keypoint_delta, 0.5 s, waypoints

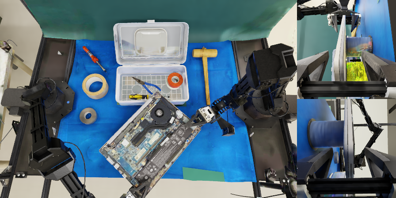R 154 728 137, -86 0 -51, 0 -100 0, 53. L -3 735 -69, 72 0 69, -1 100 1, 53. Camera 818, 0 94 33, 100 0 0

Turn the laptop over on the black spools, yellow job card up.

R525498383469506638468497637 L314492665563505380562496380
